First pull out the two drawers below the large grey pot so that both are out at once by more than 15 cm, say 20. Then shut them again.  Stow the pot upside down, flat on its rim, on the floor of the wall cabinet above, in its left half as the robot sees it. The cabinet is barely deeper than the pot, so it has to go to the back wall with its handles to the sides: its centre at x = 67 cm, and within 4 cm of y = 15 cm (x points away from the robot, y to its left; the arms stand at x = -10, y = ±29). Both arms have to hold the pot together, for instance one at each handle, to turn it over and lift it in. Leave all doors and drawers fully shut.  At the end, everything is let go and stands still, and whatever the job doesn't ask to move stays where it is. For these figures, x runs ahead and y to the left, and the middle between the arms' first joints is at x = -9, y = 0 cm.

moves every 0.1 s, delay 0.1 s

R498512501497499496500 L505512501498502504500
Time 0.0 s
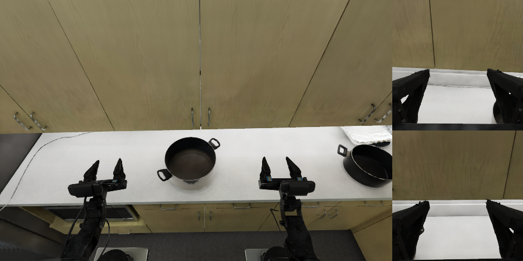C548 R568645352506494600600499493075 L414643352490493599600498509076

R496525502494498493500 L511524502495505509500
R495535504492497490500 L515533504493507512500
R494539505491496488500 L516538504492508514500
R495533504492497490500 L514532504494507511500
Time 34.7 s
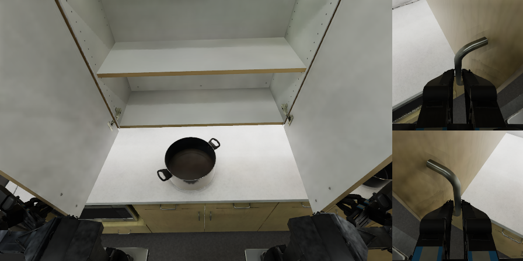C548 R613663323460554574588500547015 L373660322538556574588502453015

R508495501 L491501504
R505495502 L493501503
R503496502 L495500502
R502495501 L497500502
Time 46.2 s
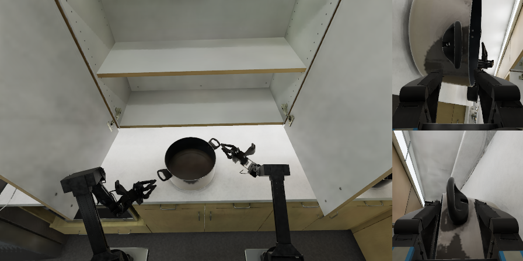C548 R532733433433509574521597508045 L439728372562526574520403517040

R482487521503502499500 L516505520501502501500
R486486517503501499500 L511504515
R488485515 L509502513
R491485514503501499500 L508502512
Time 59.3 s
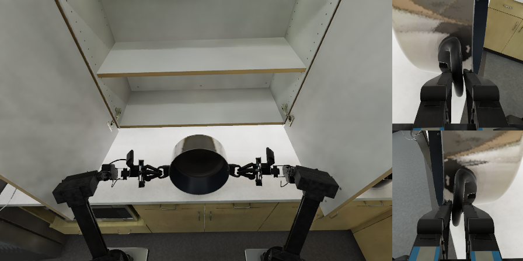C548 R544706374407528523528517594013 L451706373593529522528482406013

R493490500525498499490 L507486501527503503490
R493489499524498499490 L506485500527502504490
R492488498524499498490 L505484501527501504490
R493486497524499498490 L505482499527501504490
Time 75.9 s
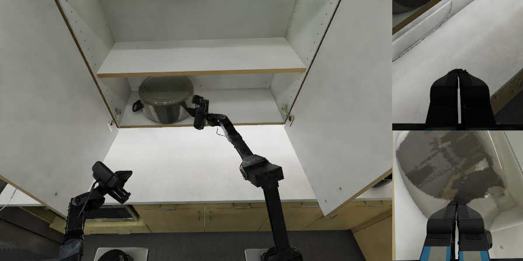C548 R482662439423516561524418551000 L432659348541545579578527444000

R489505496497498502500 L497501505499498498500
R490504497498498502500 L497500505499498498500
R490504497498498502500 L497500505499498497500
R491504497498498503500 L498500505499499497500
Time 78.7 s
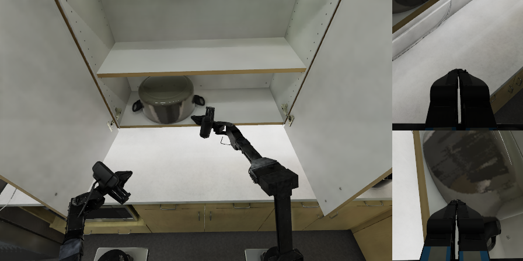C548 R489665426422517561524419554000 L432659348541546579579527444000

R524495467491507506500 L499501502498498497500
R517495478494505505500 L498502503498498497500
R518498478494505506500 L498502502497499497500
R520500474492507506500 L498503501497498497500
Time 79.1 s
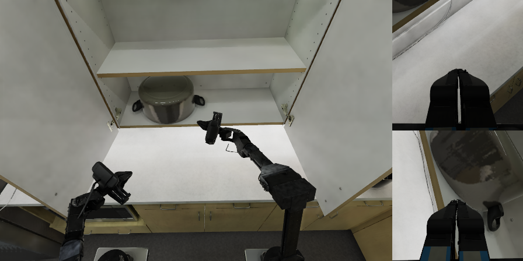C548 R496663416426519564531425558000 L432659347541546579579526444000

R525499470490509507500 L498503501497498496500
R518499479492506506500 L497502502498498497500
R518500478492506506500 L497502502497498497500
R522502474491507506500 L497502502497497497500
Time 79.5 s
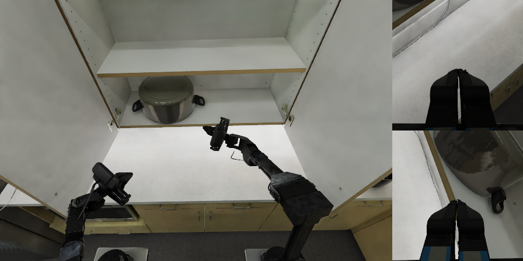C548 R503663406430522568538431561000 L433660346541547578579525444000

R524501469490508507500 L497502502497497497500
R518503479492506506500 L497502502498498497500
R518504479492507505500 L498503502497498497500
R520506474490507506500 L497502502497498497500
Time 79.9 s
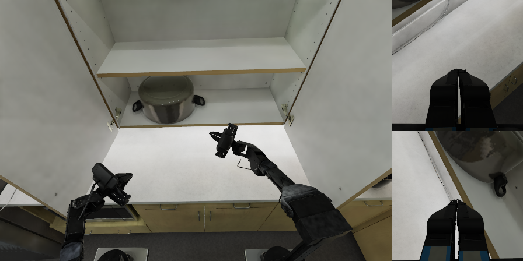C548 R511662397435525572546437563000 L433660345541547578580524444000

R524506469489508506500 L497502502497498497500
R517505479492506505500 L498501502498498497500
R517507479491506504500 L497502502497497497500
R520508475490507505500 L496502502497497497500
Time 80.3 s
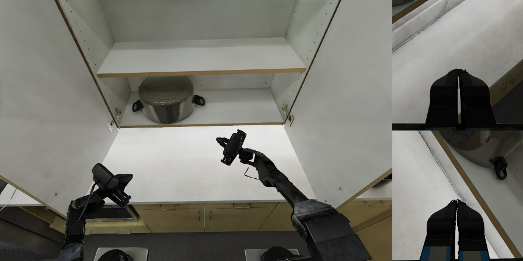C548 R518661387440528575554445564000 L433660345541548577580522444000

R523507469489508505500 L497502501497497497500
R517508479492506504500 L497501502498498497500
R517508479492505504500 L498502502497498497500
R520512475489506505500 L497502502497498497500
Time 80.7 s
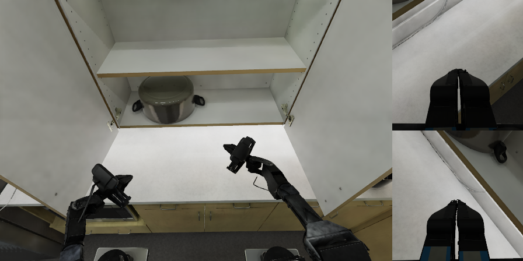C548 R525661378444532577561453564000 L433661344541549577580521444000

R524510470488508505500 L498503501497498497500
R516510479491505504500 L498502502498498497500
R515510479491505503500 L497502502498497497500
R519512475489506504500 L497502502497497497500
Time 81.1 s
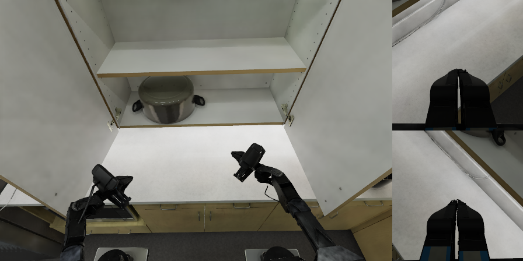C548 R532661369449536578568461562000 L434661343541550577580520444000

R523510470488507505500 L497502501497497497500
R516511479491505503500 L497502502497498497500
R517512480490505503500 L497501502497498497500
R518513475488506505500 L497502502497498496500
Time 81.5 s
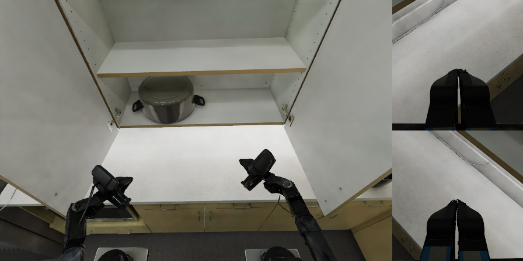C548 R539661359454541579574469560000 L434661342541550576581519444000

R524511471487508506500 L498502501497497496500
R517511480490505504500 L497502502497497497500
R516513479489505504500 L496502500497497497500
R518513475487506505500 L495503498496497497500
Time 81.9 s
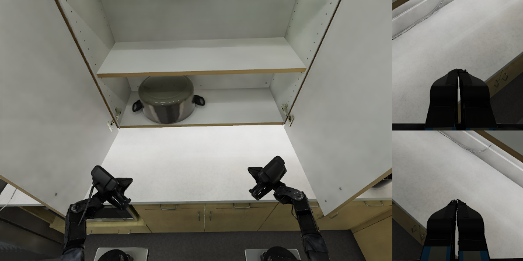C548 R546661350458546578579476556000 L433662341540551576582517445000

R523513470486508505500 L494504495495497497500
R523516469484508504500 L488508487491494498500
R521518468483508503500 L482510479488492499500
R516518473484506504500 L483510480489493499500
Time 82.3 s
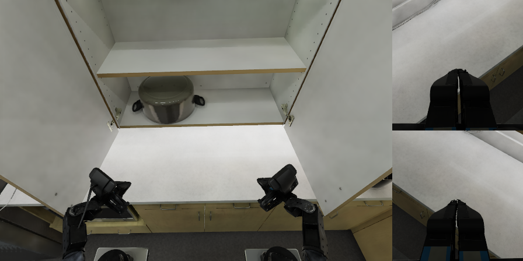C548 R554663338465555576584483551000 L432663337538556574583514447000

R517517473484507503500 L480511477488492499500
R518517471483507503500 L479512473486492499500
R516516475485506504500 L481510475488493498500
R516514474485506504500 L480509474488492499500
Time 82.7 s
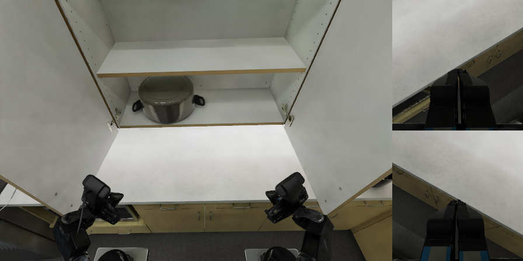C548 R560668328472566569588489546000 L425668327531567568587508452000

R517514471485507504500 L479509472487492499500
R516511474487506504500 L481507476489493499500
R518509474487506504500 L480505475489493499500
R519509471486506504500 L478505472489493500500
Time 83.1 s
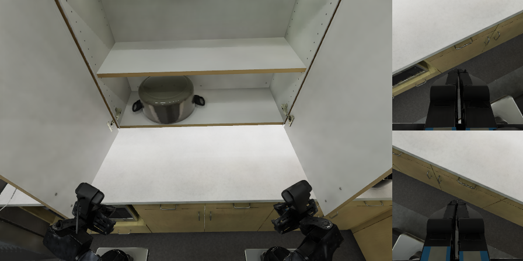C548 R566672318479576561592494540000 L419672317525576560591503458000

R519507474488506504500 L478504475490493500500
R522504474489507504500 L475502475490492501500
R525502473489506502500 L471499474490493502500
R529501471489507502500 L468498471490493502500
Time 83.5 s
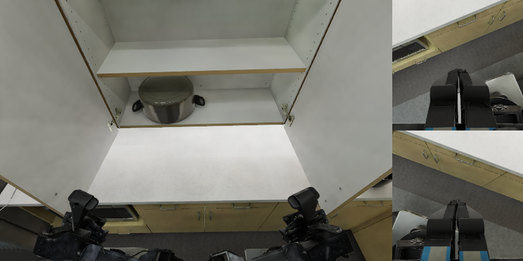C548 R573675308486585551594495533000 L412675307517585551594502465000

R532498474494507503500 L464496474495492500500
R535496477499507504500 L462494478499492499500
R538495479502508505500 L459493479502491499500
R526496487502505506500 L472494487502494498500
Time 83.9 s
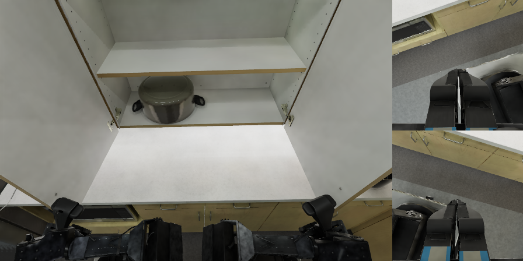C548 R584675299494589546596494526000 L401674298510588546596504472000

R527495492506504507500 L469493491505495497500
R533493494510503507500 L463491494509496496500
R542491493513505508500 L455489492512494496500
R530495495510504507500 L467492494509495497500
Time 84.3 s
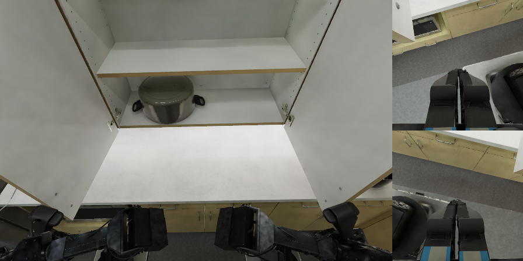C548 R594672295494586551598495521000 L391672295510585552597503477000

R530495503510500506500 L468492502508499497500
R534493510511496506500 L463490509510502497500
R540491513512494507500 L458489513511505497500
R540491519512493507500 L459489519511506496500
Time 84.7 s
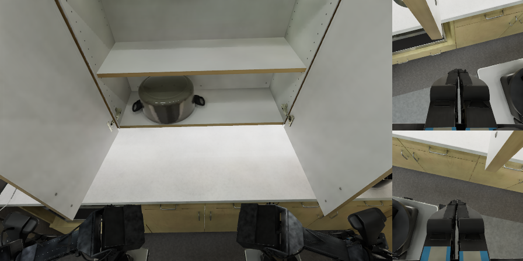C548 R604670296491580559598496521000 L380669295512579560597502477000

R537492524512492507500 L461489524511507496500
R536492527511492506500 L462489527511507497500
R525496520508495506500 L473491519508504498500
R522496522508495506500 L477492522507503497500
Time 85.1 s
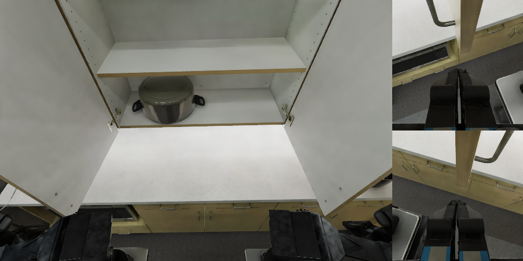C548 R616666303482573566595496530000 L368666302521572567595502468000

R525494527510495507500 L476490528509504496500
R527493533511493507500 L475489534510506496500
R520494535510493507500 L482490537509506496500
R512497534509494507500 L490492536508505496500
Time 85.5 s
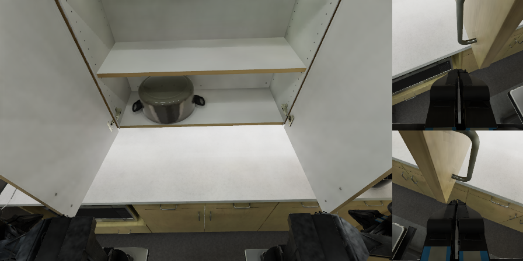C548 R623663312475566571593496536000 L362663311527565571593502462000

R508498531508495507500 L495494533507504496500
R507499525506496507500 L496494527506503497500
R506500519505497506500 L495495520505502498500
R506500516504498505500 L496496517504501498500
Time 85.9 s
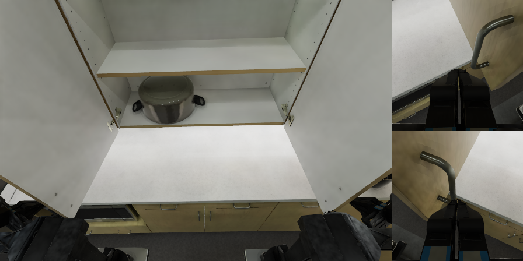C548 R625662321469560574591497541000 L361662321534559573590502456000

R505501514503498505500 L496496515503500498500
R504501513503498505500 L496496514503500498500
R504501511503498505500 L496496512503500498500
R504502510503499505500 L496497511503500498500
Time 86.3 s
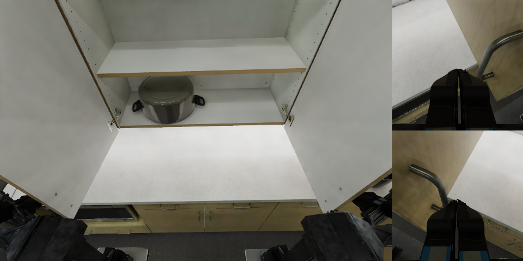C548 R626661325466558574590497544000 L362661326536557574589502455000

R504502511503499505500 L496497511503500498500
R504502511503499505500 L496497511503501498500
R504502508502499504500 L496497508
R504503505502499504500 L496497506
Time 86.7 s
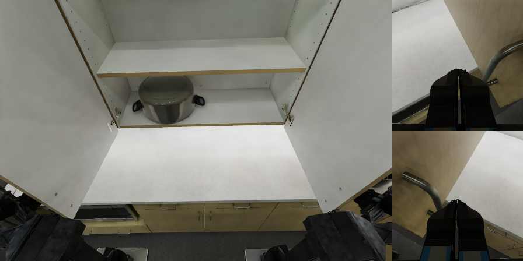C548 R626661327465556575589497545000 L362661328538555574588502453000

R503503504501499504500 L496497504
R503504504501500505500 L495498503
R503504503501500504500 L495498503
R503503503501500504500 L495497503
R503503503501500504500 L496497503
R503503503501500504500 L496498503
R503503503501500504500 L495497503
R503503503501500504500 L496497503
R503503503501499504500 L496497503
R503502503502499504500 L496497503
R503503502501500504500 L495498503
R502503503501500504500 L496497503
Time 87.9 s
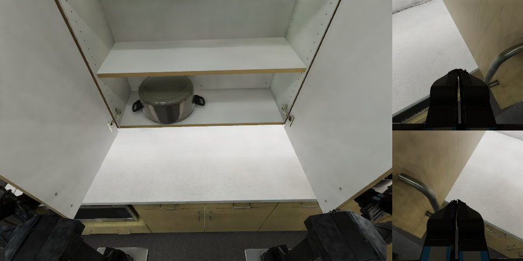C548 R626661328464556575589497545000 L362661329539554575588502453000

R502503503501500504500 L497499502
R502503503501500504500 L497499502
R502503503501500504500 L497499502
R502503503501500504500 L497498502
R502503502501500504500 L497499501
R502503503501500504500 L497499501
R501503502501499505500 L497498502
R502503503501500504500 L497499502
R503503502501500504500 L497498502
R502503503501500504500 L497499502
R502502502501500504500 L497499501
R502503503501500504500 L497499501
R502503503501500504500 L497499502
R493503502501500504500 L506499500
R485503502501500504500 L515499499
R475502502501499504500 L526498497
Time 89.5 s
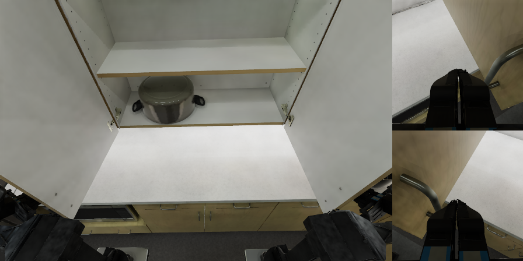C548 R626661328464556575589497545000 L362661329539554575588502453000

R468503502501498504500 L532499496500500500500
R461503504501497504500 L536500496500502500500
R459502505501496504500 L541500496
R471503505501496505500 L529500498
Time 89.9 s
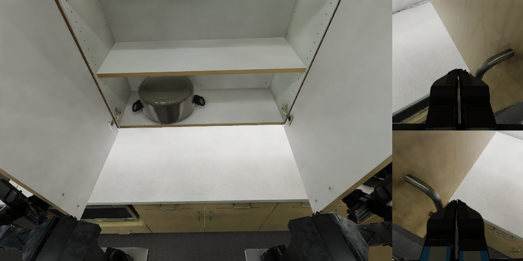C548 R615661327465557575589496545000 L374660327538554575588502453000

R471503507501497505500 L529501500500502499500
R466503509501497505500 L533501501500503499500
R463503511500496505500 L535501501500503499500
R462503513500495505500 L537501503499502498500
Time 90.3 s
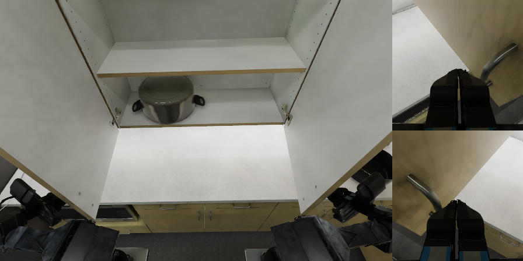C548 R604661329463557574588496547000 L386660327540555573586504450000

R463503514500496505500 L538501506499502498500
R464503514501497505500 L538501508500503498500
R464503515501496506500 L539501510500504498500
R464503516500495506500 L538501512500504498500
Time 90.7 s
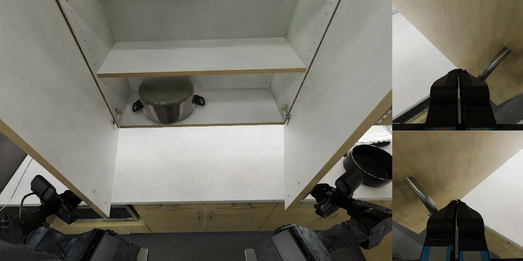C548 R591661332461557572586495551000 L399660329543556571585503447000

R466502515500495506500 L537502512500504498500
R466503515499494505500 L537501513500504498500
R467503515499495505500 L537501514500504498500
R471503515499495506500 L534501513500504498500
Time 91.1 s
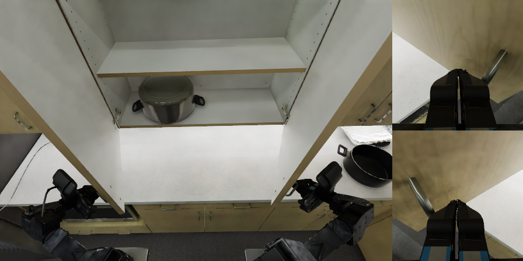C548 R579661336458558570583495555000 L413660332546556569582503442000

R469503516499494506500 L534502514500504498500
R468503518498494506500 L535502515499504498500
R474503515498495505500 L527502513499503498500
R473504517498495505500 L527501514499503498500
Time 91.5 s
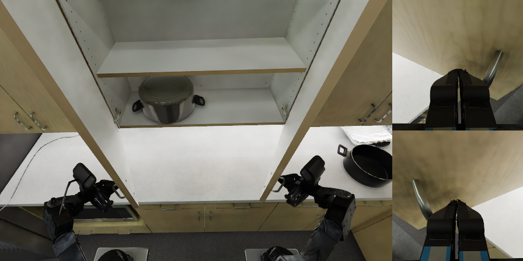C548 R569661341453557567580495560000 L426660337550556566578504437000

R470504520498495505500 L529502517499503499500
R477504516498496505500 L522503514499503499500
R475504517497496505500 L523502516499503499500
R474505522496497505500 L524502521498501499500
